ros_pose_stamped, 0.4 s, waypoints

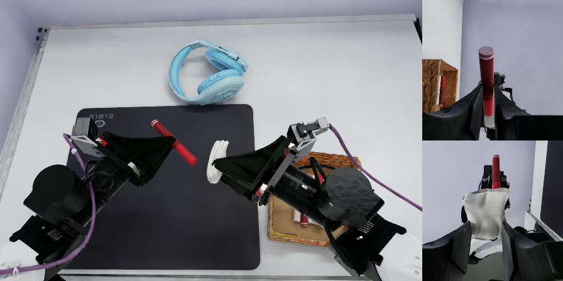R 209 -11 238, 57 82 0, 0 0 -100, 37. L 264 90 221, 81 -59 -2, 2 0 100, 13. Camera 10 -17 737, 44 5 -89, 2 -100 -4
right_pose: {position: {x: 0.2095, y: -0.0110, z: 0.2378}, orientation: {x: -0.676, y: 0.212, z: -0.212, w: 0.673}}
right_gripper: {position: 0.0373}
left_pose: {position: {x: 0.2644, y: 0.0897, z: 0.2213}, orientation: {x: 0.636, y: 0.326, z: 0.312, w: 0.626}}
left_gripper: {position: 0.0130}

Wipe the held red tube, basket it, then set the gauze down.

right_pose: {position: {x: 0.3343, y: -0.0914, z: 0.2278}, orientation: {x: -0.644, y: 0.347, z: -0.319, w: 0.603}}
right_gripper: {position: 0.0000}
left_pose: {position: {x: 0.3022, y: 0.0017, z: 0.2321}, orientation: {x: 0.752, y: 0.272, z: 0.266, w: 0.538}}
left_gripper: {position: 0.0000}
